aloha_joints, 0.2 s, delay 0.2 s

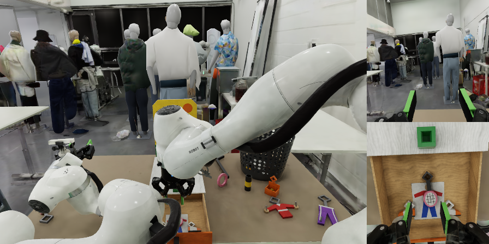R joints -17 0 73 -126 -10 131 64, 326 33 98, 17 2 -99, -2 -100 -2, 50. L joints 83 -84 -94 -154 161 121 109, 578 444 205, 98 3 21, 3 -100 -1, 66. Camera -309 -14 611, 94 1 -34, 1 -100 -2
[1.441, -1.460, -1.647, -2.694, 2.802, 2.106, 1.897, 0.81, -0.298, 0.006, 1.279, -2.205, -0.179, 2.282, 1.124, 0.61]

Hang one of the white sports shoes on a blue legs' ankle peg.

[1.441, -1.460, -1.647, -2.694, 2.802, 2.106, 1.897, 0.80, -0.113, 0.378, 1.208, -2.026, -0.414, 2.102, 1.274, 0.60]
